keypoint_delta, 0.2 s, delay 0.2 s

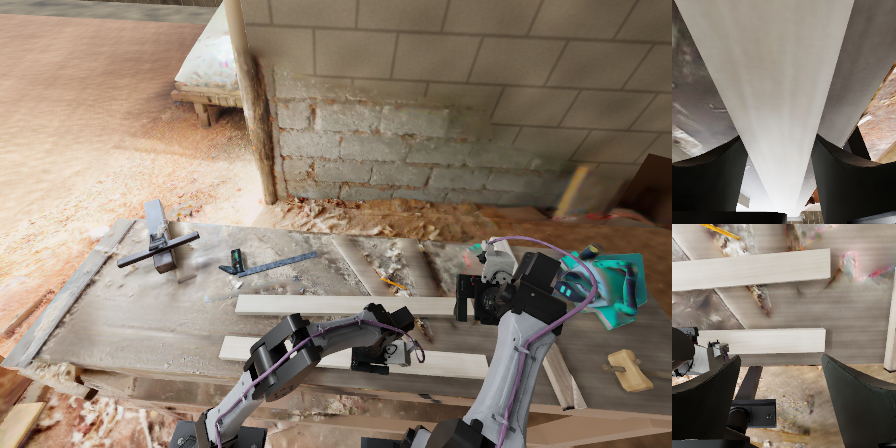R 347 644 303, 4 83 56, 100 0 -8, 86. L 78 881 271, -1 100 0, -8 0 -100, 60. Camera 894, 2 75 67, 100 -3 0

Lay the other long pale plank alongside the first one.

R500500500495500500504500500 L503454503521502549514499467
